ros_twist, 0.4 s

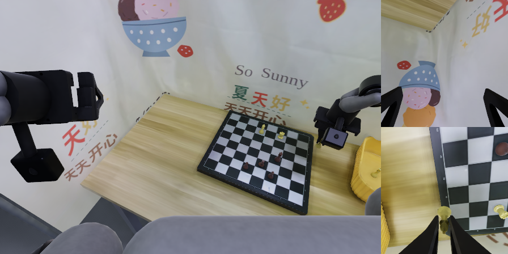R 430 -337 110, -2 -1 -100, 56 83 -2, 12. L 322 263 343, 78 0 -62, -4 100 -4, 89. Base. Camera 61 60 542, 70 0 -71, 0 -100 0

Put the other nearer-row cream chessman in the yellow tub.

right_twist: {linear: {x: -0.074, y: -0.084, z: -0.019}, angular: {x: 0.02, y: 0.06, z: -0.14}}
right_gripper: {position: 0.000}
left_twist: {linear: {x: 0.000, y: 0.000, z: 0.000}, angular: {x: 0.00, y: 0.00, z: 0.00}}
left_gripper: {position: 0.089}
cmd_vel: {linear: {x: 0.000, y: 0.000}, angular: {z: -0.005}}
